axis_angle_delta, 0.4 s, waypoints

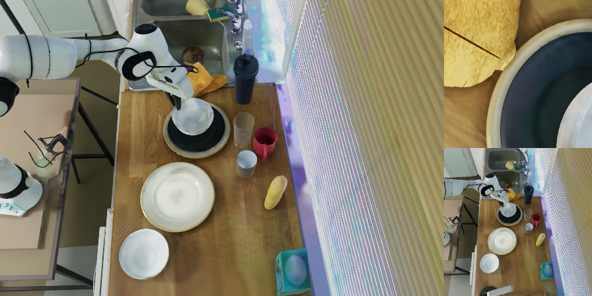R 616 211 107, 18 -19 -97, 72 -64 26, 7. Camera 715 -569 1207, 4 47 -88, 100 -8 0

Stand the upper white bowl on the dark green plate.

position: 1.2 0.0 -2.0; rotation: -0.03 -1.00 0.01 1.9; gripper: 0.0
